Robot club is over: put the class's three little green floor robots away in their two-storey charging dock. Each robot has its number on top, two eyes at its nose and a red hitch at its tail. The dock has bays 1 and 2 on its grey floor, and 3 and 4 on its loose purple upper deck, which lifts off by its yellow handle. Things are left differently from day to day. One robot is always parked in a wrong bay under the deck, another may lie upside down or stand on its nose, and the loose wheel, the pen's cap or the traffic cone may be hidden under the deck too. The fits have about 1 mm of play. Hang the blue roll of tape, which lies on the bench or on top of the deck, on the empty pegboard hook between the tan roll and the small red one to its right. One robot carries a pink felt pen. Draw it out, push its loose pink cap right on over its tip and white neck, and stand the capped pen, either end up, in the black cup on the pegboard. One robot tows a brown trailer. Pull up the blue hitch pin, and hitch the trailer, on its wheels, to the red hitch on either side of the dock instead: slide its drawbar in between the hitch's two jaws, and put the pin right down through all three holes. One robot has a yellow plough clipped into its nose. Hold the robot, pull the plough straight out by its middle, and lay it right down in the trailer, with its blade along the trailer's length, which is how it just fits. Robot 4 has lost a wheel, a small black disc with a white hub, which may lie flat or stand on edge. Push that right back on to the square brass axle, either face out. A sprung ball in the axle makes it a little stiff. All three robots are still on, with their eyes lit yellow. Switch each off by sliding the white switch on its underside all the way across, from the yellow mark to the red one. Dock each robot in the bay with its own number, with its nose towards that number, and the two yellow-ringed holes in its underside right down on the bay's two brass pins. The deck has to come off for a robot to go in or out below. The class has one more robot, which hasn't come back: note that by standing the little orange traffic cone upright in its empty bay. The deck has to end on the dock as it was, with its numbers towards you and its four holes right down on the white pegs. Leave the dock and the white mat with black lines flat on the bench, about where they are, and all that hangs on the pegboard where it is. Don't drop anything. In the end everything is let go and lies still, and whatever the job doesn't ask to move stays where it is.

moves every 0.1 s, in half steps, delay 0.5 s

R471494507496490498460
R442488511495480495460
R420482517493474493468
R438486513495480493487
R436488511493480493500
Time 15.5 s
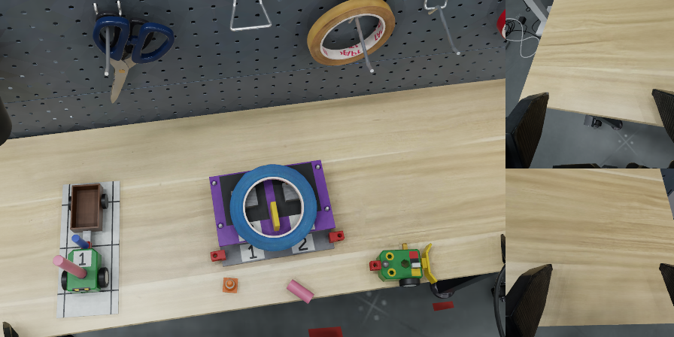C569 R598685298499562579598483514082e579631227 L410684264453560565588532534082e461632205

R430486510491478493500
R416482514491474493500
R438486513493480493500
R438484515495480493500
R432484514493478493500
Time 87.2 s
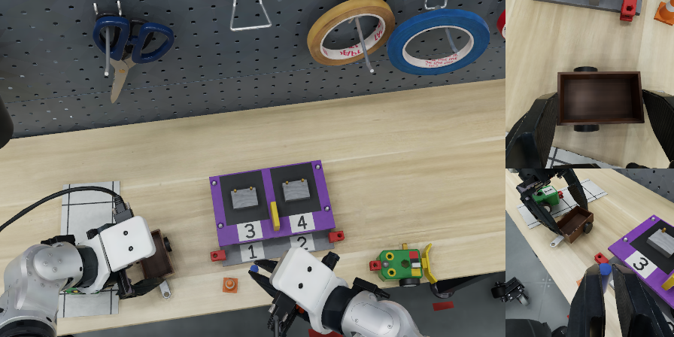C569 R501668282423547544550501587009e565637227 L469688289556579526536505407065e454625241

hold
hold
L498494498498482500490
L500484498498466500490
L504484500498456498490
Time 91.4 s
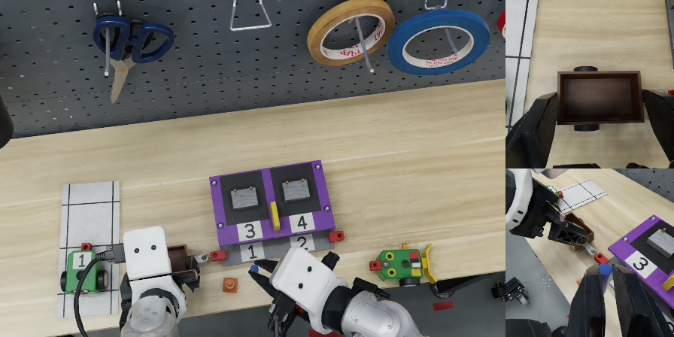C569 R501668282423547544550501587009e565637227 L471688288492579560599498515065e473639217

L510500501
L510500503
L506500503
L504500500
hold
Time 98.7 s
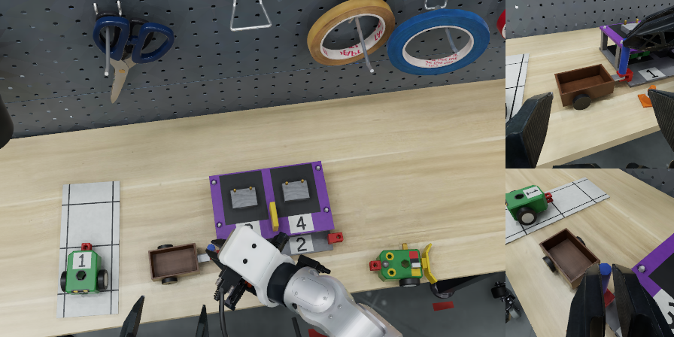C569 R487678291423546545550500586009e551638238 L477679274514523596599502485075e473635202

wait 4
R502502498500500498514
R502502500500500498514
R500502500500500500511
hold
hold
R498496500
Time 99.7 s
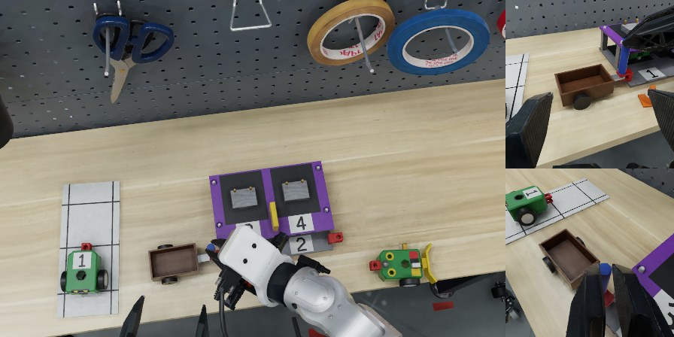C569 R487678291423546545551500586011e551638238 L477679274514523596599502485075e473635202

R498496500
hold
hold
hold
hold
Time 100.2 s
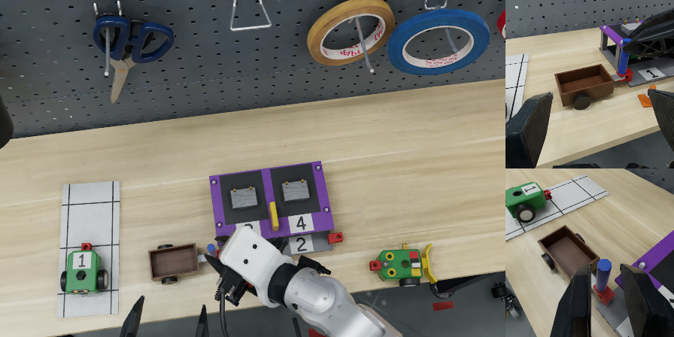C569 R487679291424547545551500586022e551638238 L477679274514523596599502485075e473635202

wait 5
R506484497
R511466493
R515452492
R513448491
R509464495
R504482498
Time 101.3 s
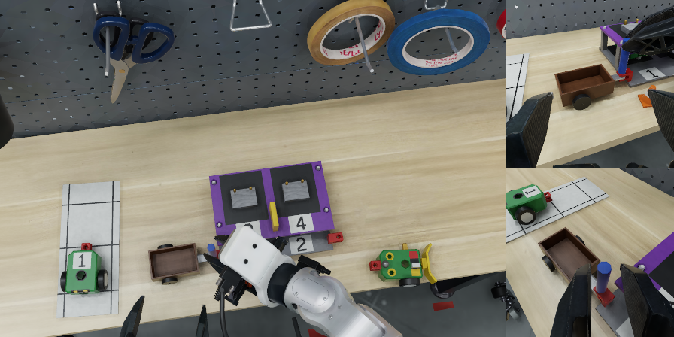C569 R487678291424546545551500586022e551638238 L477679274514523596599502485075e473635202

hold
hold
hold
hold
hold
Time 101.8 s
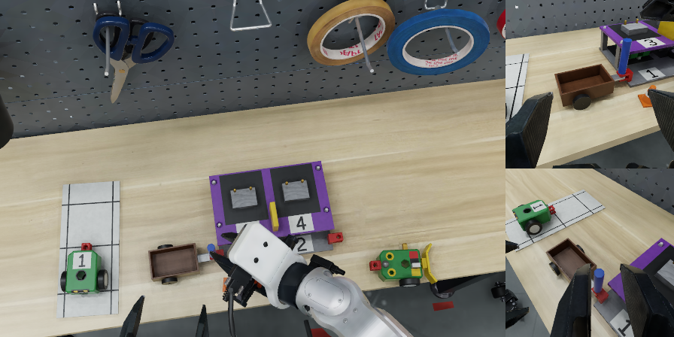C569 R489669290424546546552500586022e555638235 L477679274514523596599502485075e473635202

R500500502e500500502
R497496506500504502500e500500504
R496488514502508504500e501498508
R493480521501514508500e501498512
R493474527501518512500e502498516
R493470529500522514500e502496520
R496468532498526514500e503496523
R500468534496530514500e501494524
R502472534494532513500e501494526
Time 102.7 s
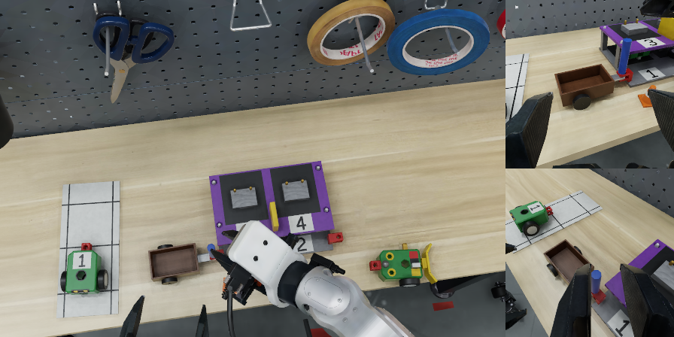C569 R490668291425545549555500584022e555638236 L477679274514523596599502485075e473635202

R508480533491534511500e501492528
R513486530487536509500e503492529
R519494524483538506500e503490529
R524500521482538502500e503490529
R530504516480536498500e503490529
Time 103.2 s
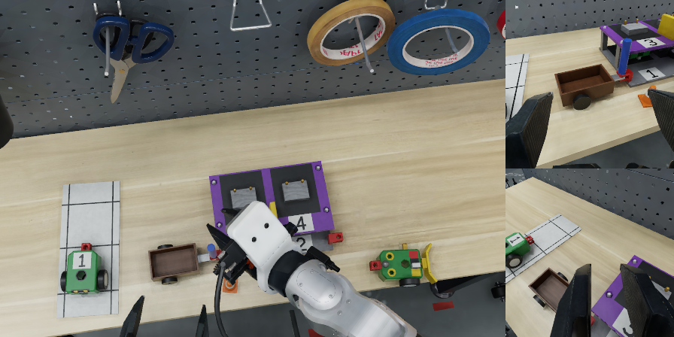C569 R489663298433539563570505572022e556637240 L477679274514523596599502485075e473635202

R533510510479536493500e501488528
R538514504477534489500e501488528
R538518500477532487500e501488526
R541518497478530485500e501488524
R541518495480528484500e501488522
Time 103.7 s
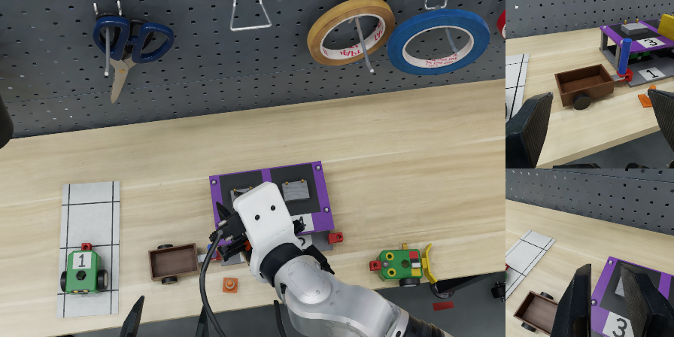C569 R493662302449544573585512552022e556636246 L477679274514523596599502485075e473635202

R539514492480524484500e499488522
R535512492484520484500e500490518
R531508494485516486500e500492516
R525504497491514489500e501492512
R518500502495510493500e499494510
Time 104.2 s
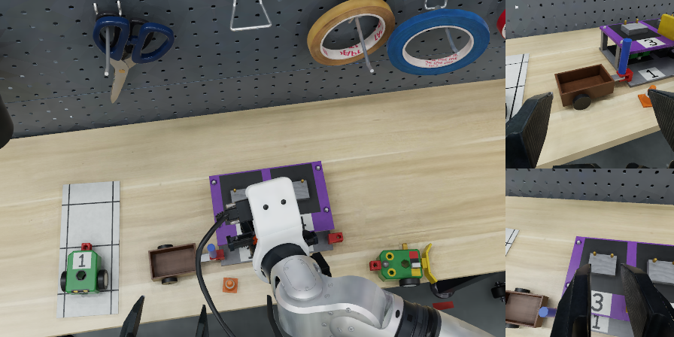C569 R502666302474561574596508527022e556633251 L477679274514523596599502485075e473635202

R509496505498506498500e499496506
R505494509
R503492510
R503492510
R503492510
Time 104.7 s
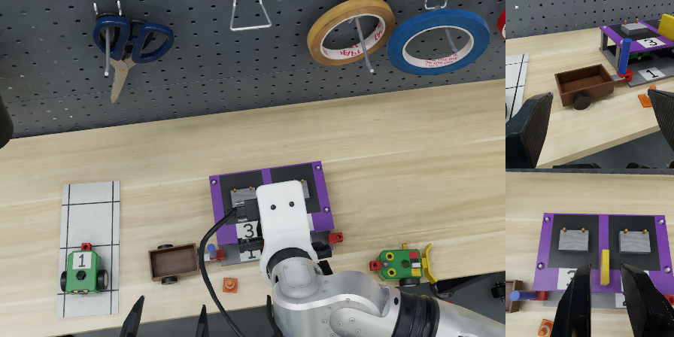C569 R508668299487570570598500518022e557632254 L477679274514523596599502485075e473635202

R503494510
R501496506
R502498504
hold
hold
R499522506
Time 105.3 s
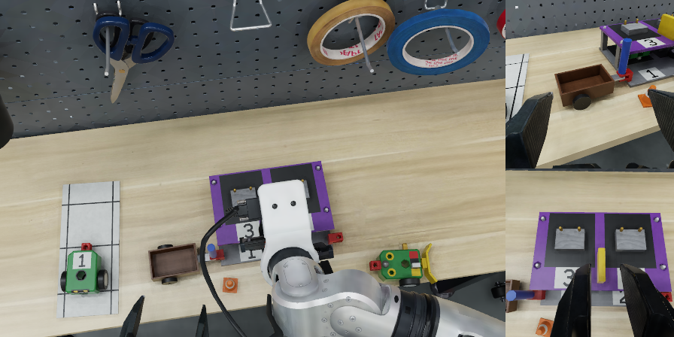C569 R509668299489571570599500516022e557631254 L477679274514523596599502485075e473635202

R497538508
R497536508
R495530505502502502500
R497530506
R496530504
R500526504
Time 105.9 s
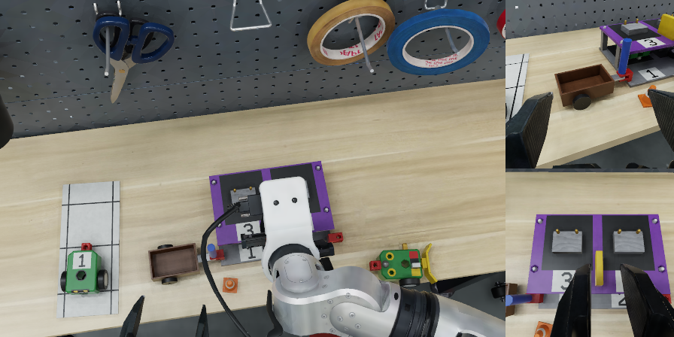C569 R509671300490571569599500515022e556631254 L477679274514523596599502485075e473635202

R498516500
R498514500
R496514502
R496518504
R495516505
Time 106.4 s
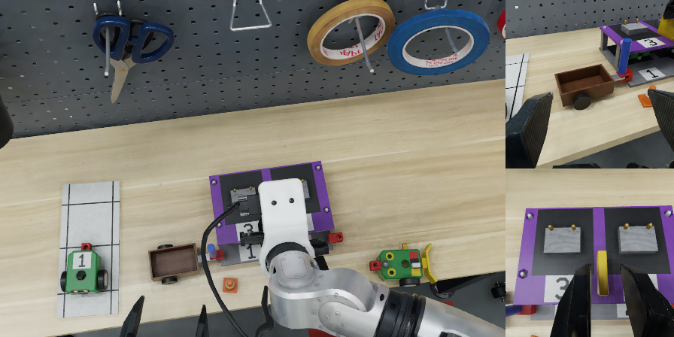C569 R509676302490571570599501514022e554632254 L477679274514523596599502485075e473635202

R495510505
R496504504
R494500501
R494498499
R494498499
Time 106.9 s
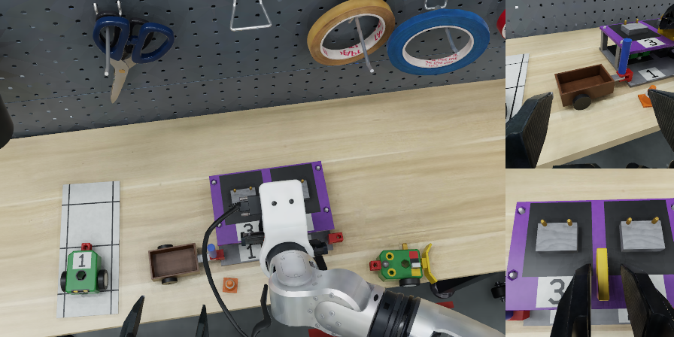C569 R509680303490572569599501513022e553632254 L477679274514523596599502485075e473635202

R494498499502498500478
R496498500502498500478
R498500500500498500490
R498500500500500500494
R500500500500500500494
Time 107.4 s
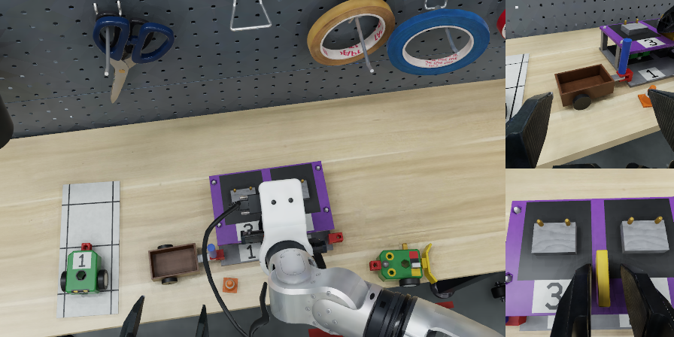C569 R509681303490571569599501513022e552632254 L477679274514523596599502485075e473635202

R500500500500500500494
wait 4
R500482500
R500466500
R498452498
R496448500
R498446500
R498446500
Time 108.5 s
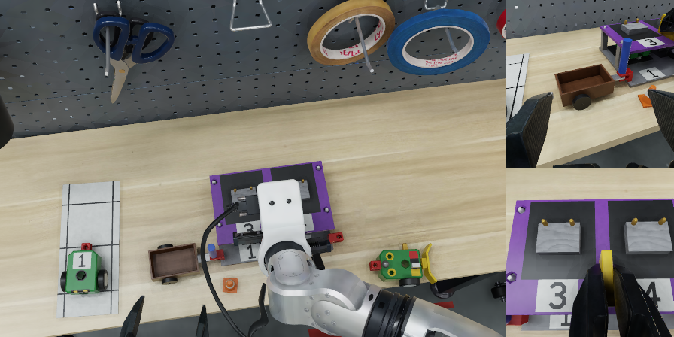C569 R508680303490571570599501514007e552632254 L477679274514523596599502485075e473635202

R529462507508504503494
R559478515518508504494
R576486519523510507494
R576486521525512507494
R572486520523510507494
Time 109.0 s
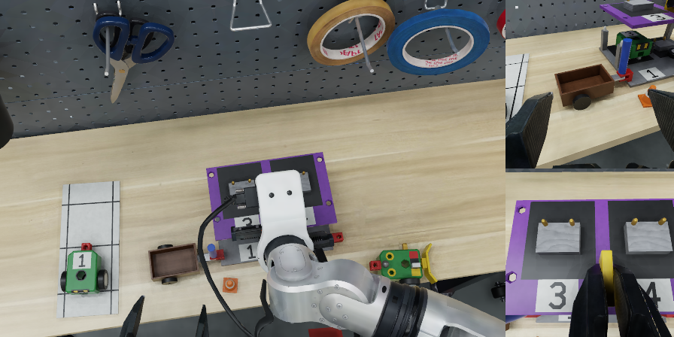C569 R508671303489571570599500515007e555631255 L477679274514523596599502485075e473635202

R576488523523510507494
R580494523515510506494
R580500525509512505494
R580506523504512502494
R582514522496514502494
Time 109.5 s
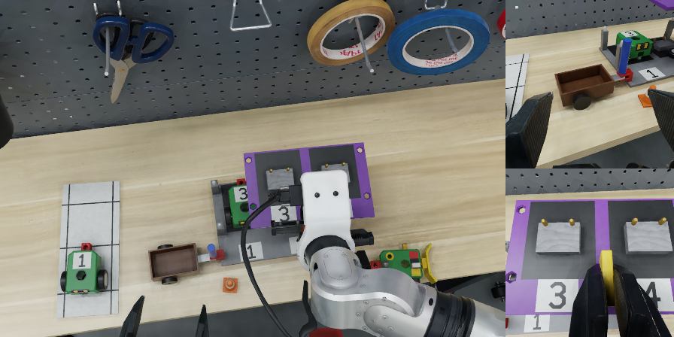C569 R523668306493561579600501509007e567630252 L477679274514523596599502485075e473635202

R588524520490514501494
R586526520486514500494
R588528520484514500494
R588530518484514498494
R591530517484514498494
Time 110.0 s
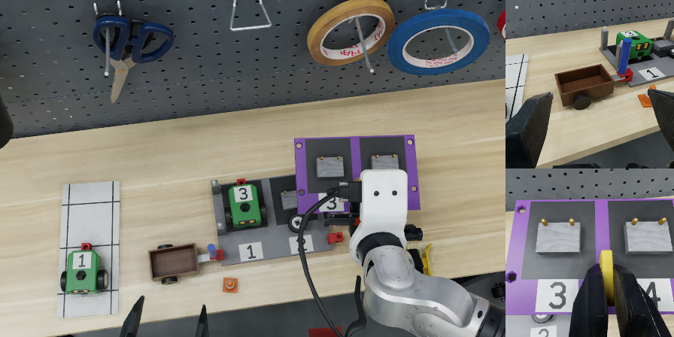C569 R539669309497557582600502503007e576628248 L477679274514523596599502485075e473635202

R586534518486514498494
R583536518486514498494
R573534517488512499494
R551520512492510499494
R533522508496508500494
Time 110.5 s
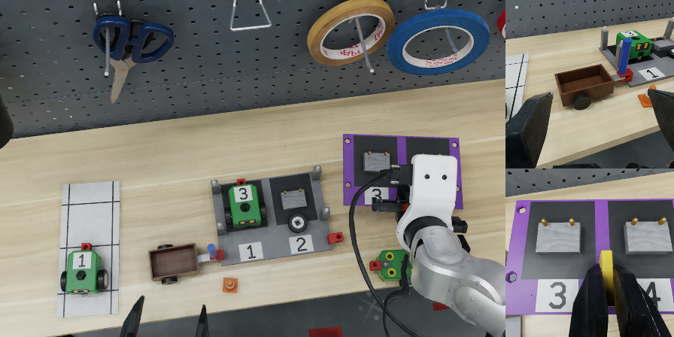C569 R555676313502566576600502495007e581625248 L477679274514523596599502485075e473635202

R519524506
R517528506
R521522507
R519518506
R518512504
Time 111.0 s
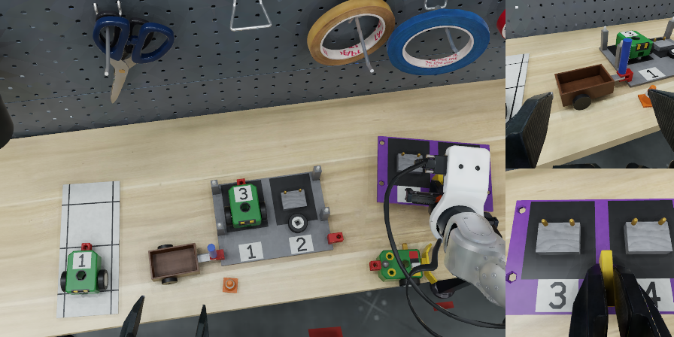C569 R565682315506571570600500491007e581624249 L477679274514523596599502485075e473635202

R518510504
R516510504
R513512506
R513510506
R516504504
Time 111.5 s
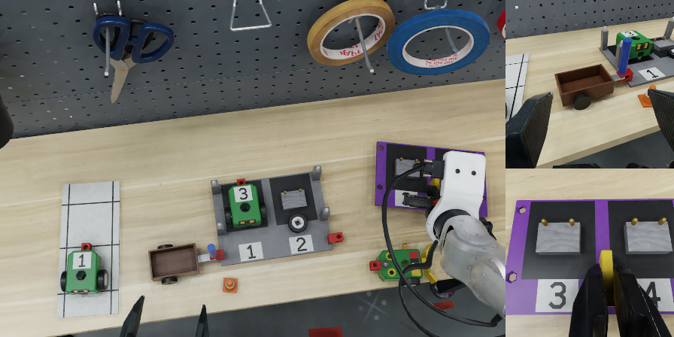C569 R566689315506572569599502490007e578626250 L477679274514523596599502485075e473635202

R516502500
R514502500
R514502500
R514502498
R512502497
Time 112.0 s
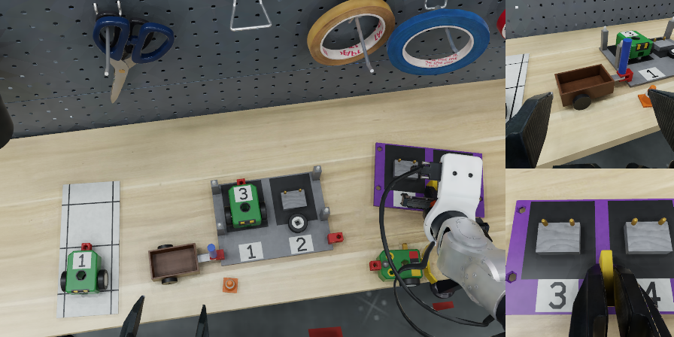C569 R566691316506571570599502489007e576627251 L477679274514523596599502485075e473635202

R510502497
R508502497
R506502499
R504502498
R504502498
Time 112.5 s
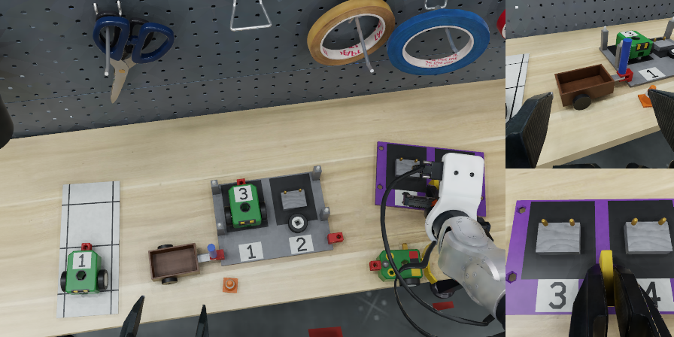C569 R567691316507571570599502489007e575627251 L477679274514523596599502485075e473635202

hold
hold
R500500498500500500520
R500500498500500498520
R500500500500500500515
R496498504
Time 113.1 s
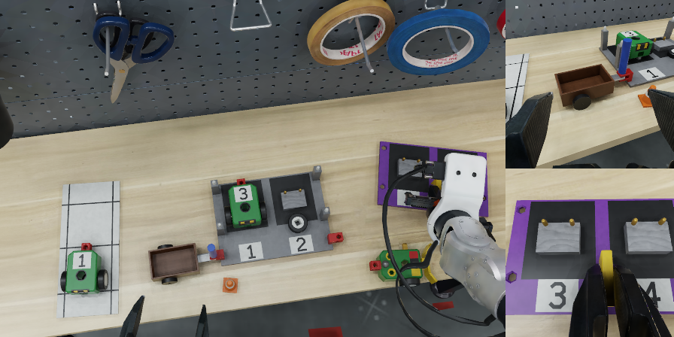C569 R567691316507571570599501488007e576627251 L477679274514523596599502485075e473635202

R494498503
R496496504
R496498504
R496498504
R498498502
hold
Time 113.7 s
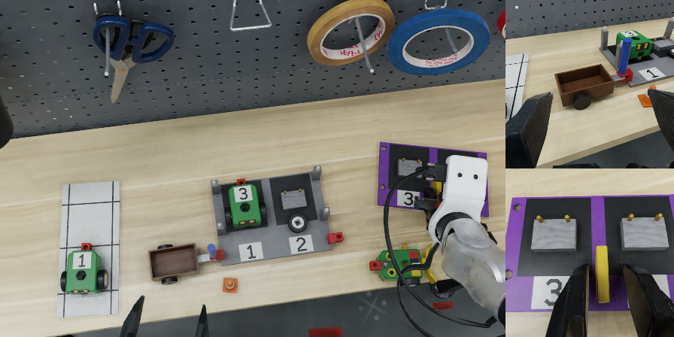C569 R568691315508571570599501488025e576627250 L477679274514523596599502485075e473635202

hold
R499478494
R497454490
R496438485
R492436483
R484458480494486497527
R480478480489472493527
R479496475483464488516
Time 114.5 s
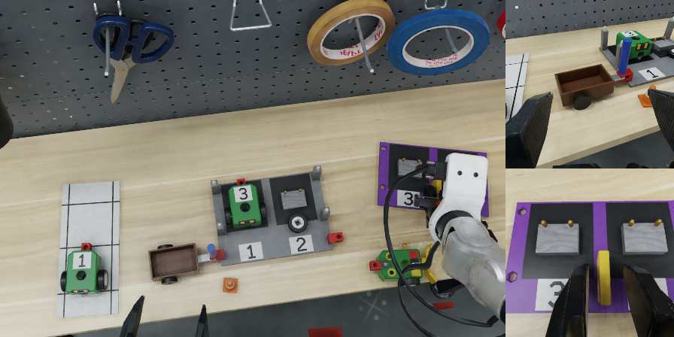C569 R568687315508570570599499489025e578625250 L477679274514523596599502485075e473635202

R481500474482462486500
R479500473482460486500
R481500474484460484500
R483502474484460484500
R483502474484460484500
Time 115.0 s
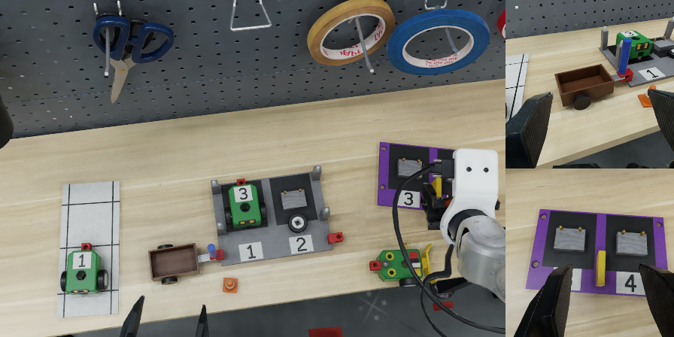C569 R566679311503574567600495501052e585620248 L477679274514523596599502485075e473635202

R487500474482460484500
R487500474482460484500
R487502472482460484500
R487502472484460484500
R491502473484462484500
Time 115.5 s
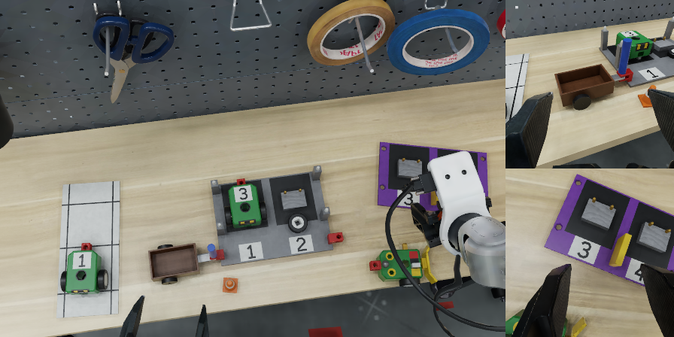C569 R562679307493581558595488529052e587615251 L477679274514523596599502485075e473635202

R491502475484462482500
R491502475484462482500
R491500475484460482500
R489502473482460484500
R491502473482462482500
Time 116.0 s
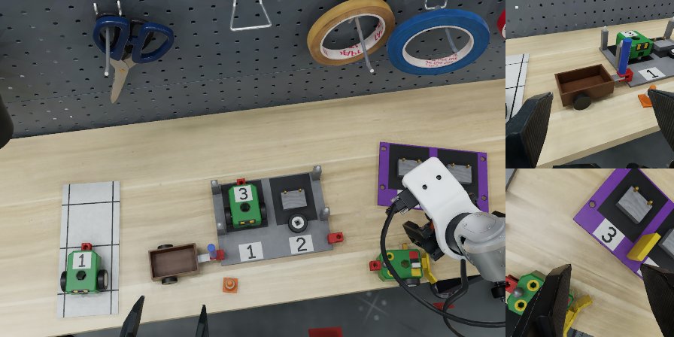C569 R558678302486588544580484558052e587611255 L477679274514523596599502485075e473635202

R491502473484462482500
R489502473484462484500
R489500475484460484500
R489502475484460484500
R489502475484460484500
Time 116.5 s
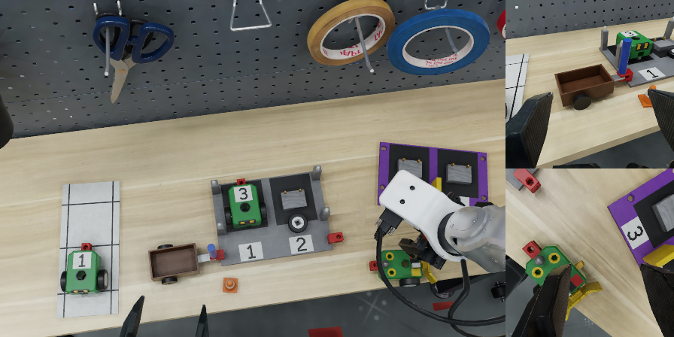C569 R554678297485595528555484582052e585607260 L477679274514523596599502485075e473635202

R491502475484462482500
R489500475484462482500
R491502475484462482500
R496512481487472486500
R499520490493484491500
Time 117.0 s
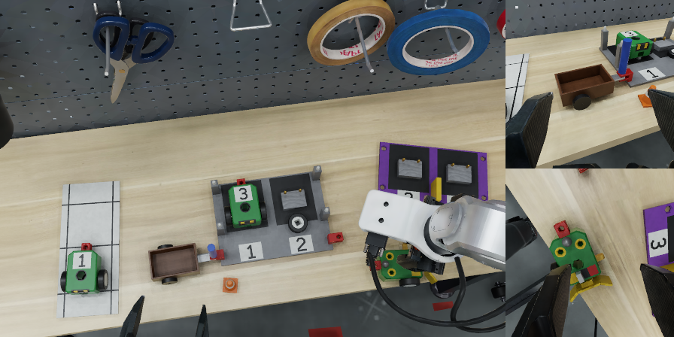C569 R551678292490599512526491596052e581605265 L477679274514523596599502485075e473635202

R500520498496492496500
R500518502
R502518500498496498500
R500518500498496498500
R500518500498496498500
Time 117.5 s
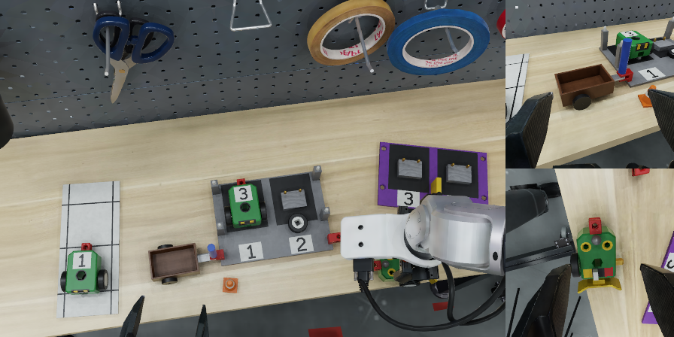C569 R548679287498600501502499600052e576604269 L477679274514523596599502485075e473635202

R500512500
R502508500
hold
hold
hold
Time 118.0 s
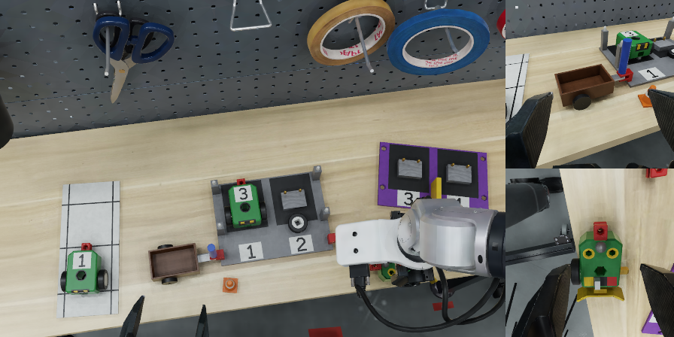C569 R548682287500600500498500600052e574605270 L477679274514523596599502485075e473635202

hold
hold
hold
hold
hold
R500512500502498504500
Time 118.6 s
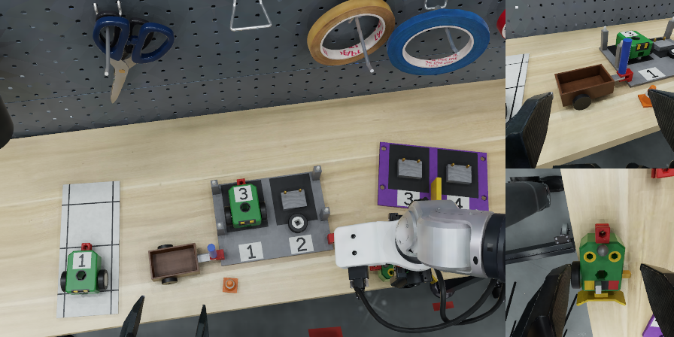C569 R548683287500600500497500600052e573606270 L477679274514523596599502485075e473635202

R498520500501498508500
R498524502501498508500
R500520504501498508500
R500514502
R500512502
R502514502
R502516500
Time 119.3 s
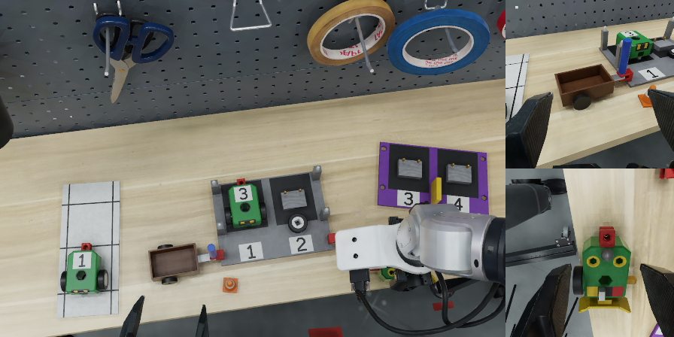C569 R548686286497600499497501600052e574607269 L477679274514523596599502485075e473635202

R502516500
R502512500
R502506502
hold
hold
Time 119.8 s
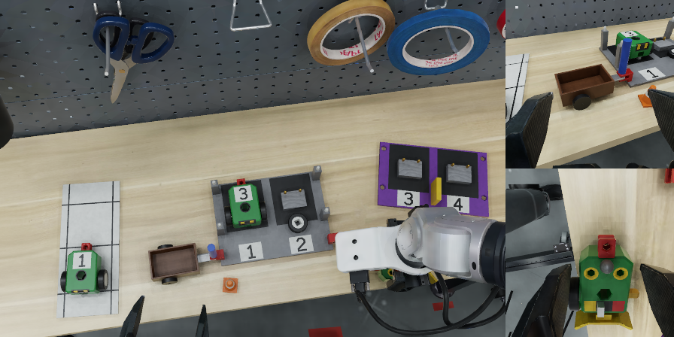C569 R547689287494600499496501600052e573610268 L477679274514523596599502485075e473635202

hold
R502500498500500500477
R500500498502500500477
R500500500500500500486
R500500500500500500490
